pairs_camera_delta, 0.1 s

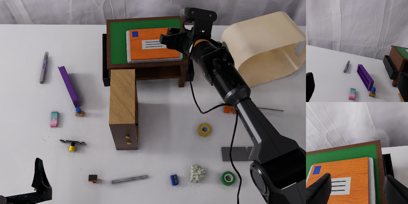R 79 -183 909, -26 -46 85, 94 6 32, 63. L -306 149 756, -11 -88 46, 98 -18 -10, 100. Camera 972, 0 -45 -89

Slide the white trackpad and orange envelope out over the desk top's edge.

R: position x=-12 y=-5 z=+17 rotation rx=-0.4 ry=-0.6 rz=+0.4 grip=-1
